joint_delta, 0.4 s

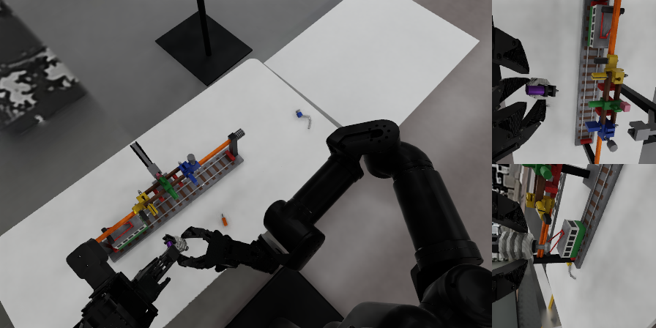R joints 106 -138 -75 -127 89 -7 58, 442 52 228, 70 46 -55, -55 83 0, 36. L joints -75 60 -73 -122 157 29 66, 431 94 315, 35 -36 -87, -14 -93 33, 35. Camera 242 6 1053, 28 -27 -92, -69 -72 0

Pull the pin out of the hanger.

R500500502500501499502464 L503482494516499494501501
